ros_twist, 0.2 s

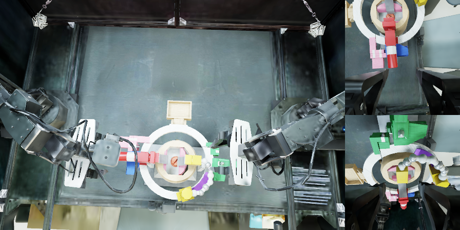R -170 -112 309, -4 43 -90, -100 5 7, 48. L -189 165 327, -8 -39 -92, -99 9 5, 44. Camera -254 -10 1008, 27 1 -96, 4 -100 0

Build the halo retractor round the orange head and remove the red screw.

right_twist: {linear: {x: -0.001, y: 0.005, z: -0.005}, angular: {x: 0.00, y: 0.02, z: 0.00}}
right_gripper: {position: 0.048}
left_twist: {linear: {x: 0.039, y: 0.063, z: 0.015}, angular: {x: 0.10, y: -0.08, z: 0.18}}
left_gripper: {position: 0.045}
